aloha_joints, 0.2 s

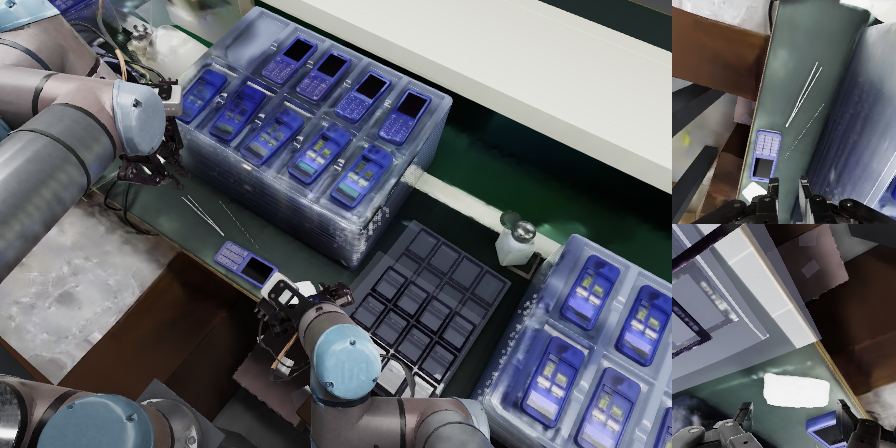R joints 124 -67 135 -192 -75 -20, 337 207 38, 31 52 -80, -86 52 1, 75. L joints 114 -97 117 -107 -112 101, 348 455 204, 10 -36 -93, 97 26 0, 20. Camera 149 2 834, 38 27 -88, 56 -83 0
[1.998, -1.697, 2.050, -1.861, -1.946, 1.759, 0.23, 2.157, -1.169, 2.362, -3.356, -1.301, -0.348, 0.85]

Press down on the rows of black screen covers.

[1.898, -1.768, 2.103, -1.882, -1.891, 1.689, 0.23, 2.082, -1.454, 2.342, -2.827, -1.427, -0.282, 0.37]
